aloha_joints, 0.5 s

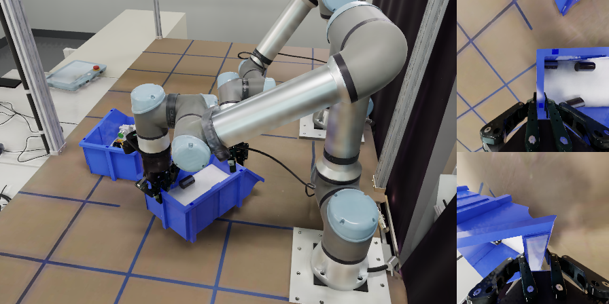R joints 110 -73 128 -147 -45 44, 321 88 82, -22 68 -69, -46 -70 -54, 42. L joints -78 -92 -113 -64 90 45, 487 338 164, 0 0 -100, -56 -83 0, 17. Camera 177 1078 901, 14 -79 -60, -98 -17 0
[-1.369, -1.608, -1.978, -1.123, 1.570, 0.793, 0.19, 1.916, -1.279, 2.236, -2.573, -0.779, 0.771, 0.48]

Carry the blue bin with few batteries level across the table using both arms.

[-1.365, -1.628, -2.003, -1.082, 1.570, 0.795, 0.00, 1.918, -1.239, 2.244, -2.619, -0.775, 0.772, 0.02]
